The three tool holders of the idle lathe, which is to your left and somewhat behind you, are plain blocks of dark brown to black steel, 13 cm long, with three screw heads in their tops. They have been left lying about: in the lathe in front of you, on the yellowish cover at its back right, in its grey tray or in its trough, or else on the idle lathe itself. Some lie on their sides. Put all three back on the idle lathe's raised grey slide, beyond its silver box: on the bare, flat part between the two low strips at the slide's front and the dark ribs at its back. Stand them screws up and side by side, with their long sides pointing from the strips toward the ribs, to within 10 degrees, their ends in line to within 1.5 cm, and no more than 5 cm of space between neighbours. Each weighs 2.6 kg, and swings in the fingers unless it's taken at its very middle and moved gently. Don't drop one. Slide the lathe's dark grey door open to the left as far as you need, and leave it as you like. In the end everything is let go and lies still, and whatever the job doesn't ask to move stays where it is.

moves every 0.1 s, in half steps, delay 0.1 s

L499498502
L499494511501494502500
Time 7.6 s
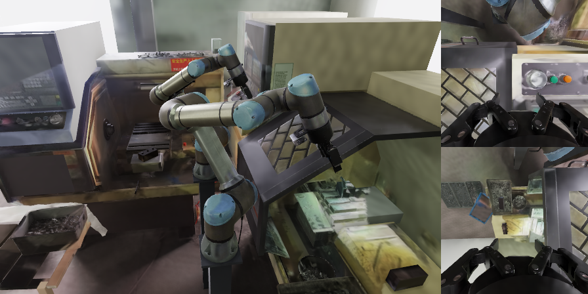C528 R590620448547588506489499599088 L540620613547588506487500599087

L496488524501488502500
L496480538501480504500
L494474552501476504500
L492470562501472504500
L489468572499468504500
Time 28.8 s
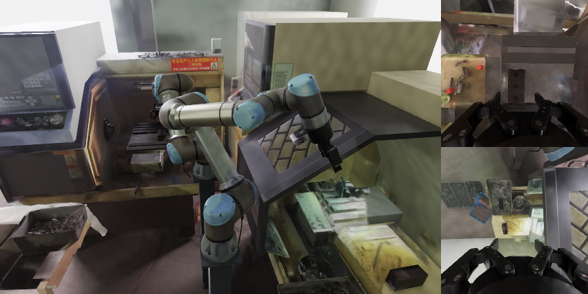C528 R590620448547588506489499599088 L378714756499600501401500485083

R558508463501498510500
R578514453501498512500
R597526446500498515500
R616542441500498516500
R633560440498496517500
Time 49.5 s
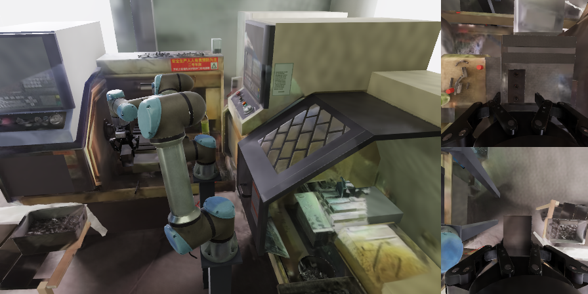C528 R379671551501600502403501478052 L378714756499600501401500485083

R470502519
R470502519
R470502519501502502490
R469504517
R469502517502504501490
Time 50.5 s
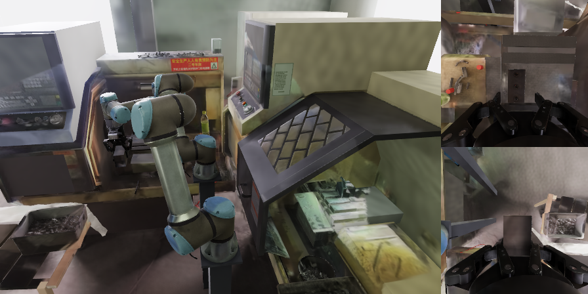C528 R368676558500600502402501481052 L378714756499600501401500485083

R468502519
R468502519505502503490
R469502517
R469502517
R470500519
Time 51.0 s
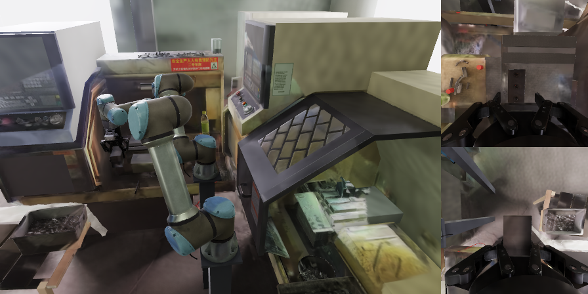C528 R362679562500600504402500482052 L378714756499600501401500485083

R470502519502502501490
R470502519
R469502517505502503490
R469502517
R470502519507500502490
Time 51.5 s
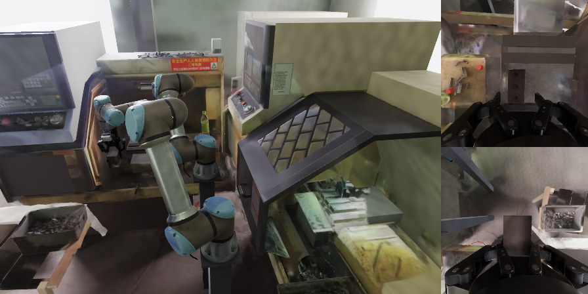C528 R357681565500600505401501484052 L378714756499600501401500485083

R468502519
R470502519505502503490
R468500519505502503490
R470500519505502503490
R467502517507500502490
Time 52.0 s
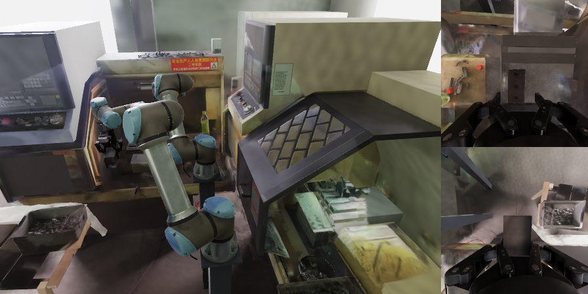C528 R351684569499600508401501485052 L378714756499600501401500485083

R470502519505500503490
R468502519507500502490
R468500519505500503490
R478496512
R478494512505500503490
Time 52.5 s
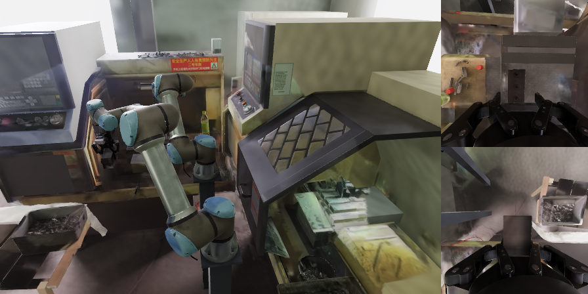C528 R346687573499599511401501485052 L378714756499600501401500485083

R478496512
R477496513
R478496512503502503490
R480496512
R478496512505502503490
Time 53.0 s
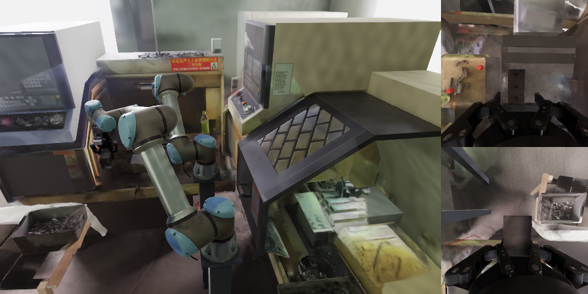C528 R342688575499599512401501486052 L378714756499600501401500485083

R484492509
R485492506
R484492509
R482494509
R484494509504500501490
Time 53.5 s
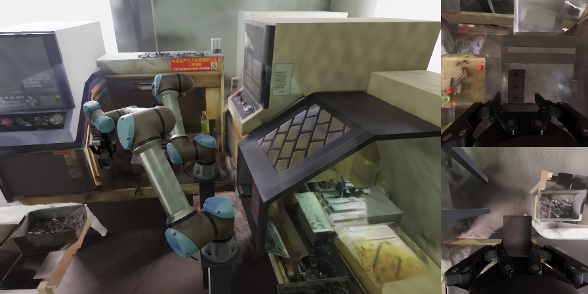C528 R340689577499599513401501486052 L378714756499600501401500485083

R486492508
R487492506
R485490506
R487492506
R487492506
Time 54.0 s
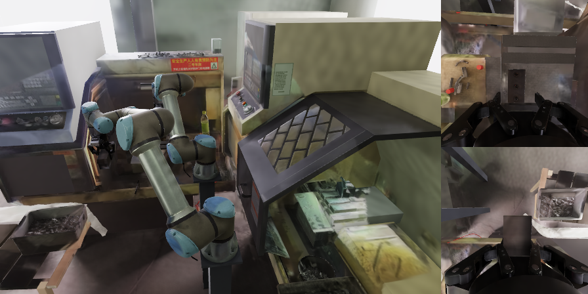C528 R338690578499599514401501486052 L378714756499600501401500485083

R489492505503500503490
R489490505
R489490505
R490490503
R490490503
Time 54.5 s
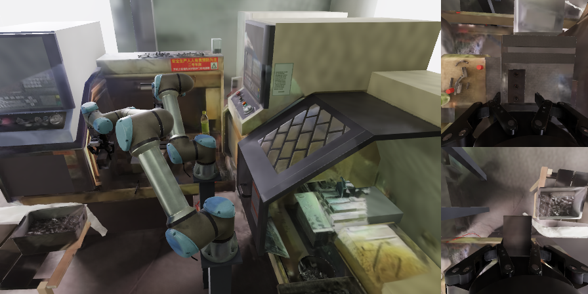C528 R337691579499599515401501486052 L378714756499600501401500485083

R490488503
R490490503
R491490505505500503490
R491490505
R491490505
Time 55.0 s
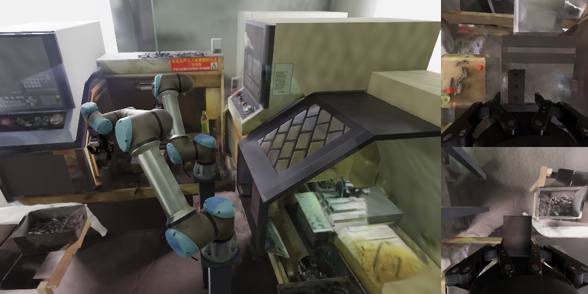C528 R336691580499599516401501486052 L378714756499600501401500485083

R488488503
R488490503
R490490503
R494488502
R494486502
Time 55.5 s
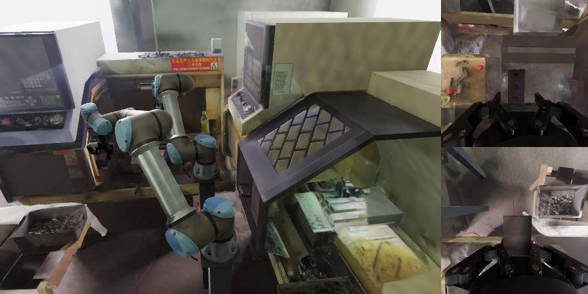C528 R335692580498599516401501486052 L378714756499600501401500485083

R494488502
R494488502
R494488502
R494488502
R494488502
R494488502 L493502491496500499500
R494488502 L479508469490496501500
R494488502 L457516433480494503500
R494488502 L437524393472490504500
R494488502 L423524357461488502500
R494488502 L413520327453486503500
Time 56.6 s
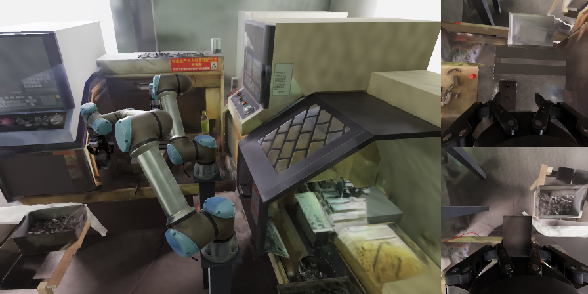C528 R335692580498599516401501486052 L370716743498599487402496482083

R494488502 L409512301447486502500
R494488502 L410500280442486501500
R494488502 L416488264439488498500
R494488502 L421474254436490495500
R494488502 L430458254437494490500
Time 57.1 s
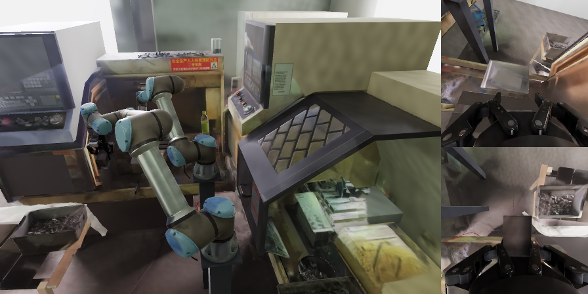C528 R335692580498599516401501486052 L351717695501584446404486476083

R494488502 L439444259436496487500
R494488502 L446432270439498484500
R494488502 L455424284443500481500
R494488502 L460422304449502479500
R494488502 L466424327452502478500
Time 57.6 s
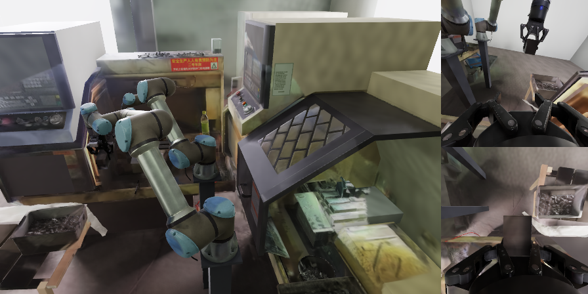C528 R335692580498599516401501486052 L338702643510549414403487481083

R494488502 L470428348459504478500
R494488502 L475436374467504480500
R494488502 L480448400474504482500
R494488502 L484458428482502486500
R494488502 L490474455487502491500
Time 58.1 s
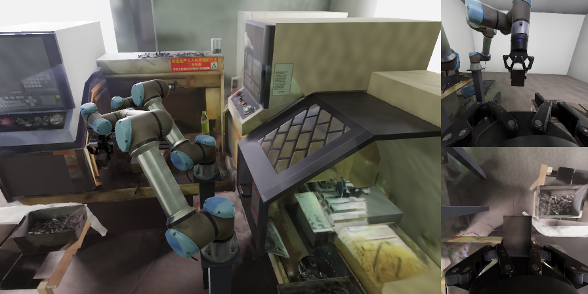C528 R335692580498599516401501486052 L332687613513521403401498486083

R494488502 L495490481495500495500
R494488502 L498500494
R494488502
R494488502
R494488502
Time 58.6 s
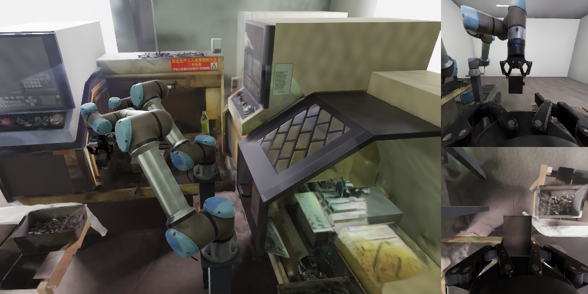C528 R335692580498599516401501486052 L331685609514517402401500486083

R494488502
R494488502
R494488502
R494488502
R494488502 L503498489
R494488502 L504498478
R494488502 L506496469
R494488502 L504496470
R494488502 L506496469
R494488502 L506498469
R494488502 L505498467
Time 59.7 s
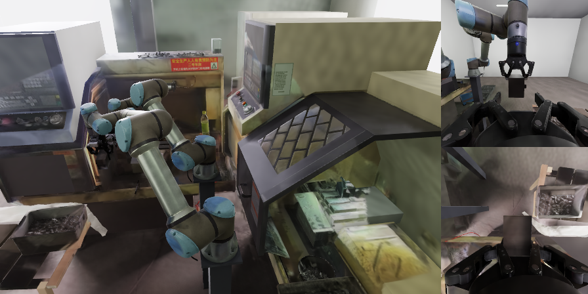C528 R335692580498599516401501486052 L333685602514517402401500486083

R494488502 L504500468
R494488502 L504500470
R494488502 L503500472
R494488502 L503498481
R494488502 L501500481
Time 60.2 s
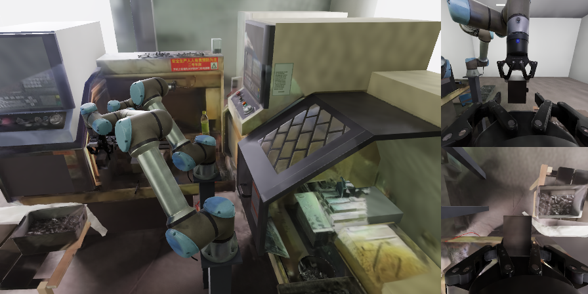C528 R335692580498599516401501486052 L334686596514517402401500486083

R494488502 L503500482
R494488502 L502502479
R494488502 L503500487
R494488502 L501500487
R494488502 L501498487
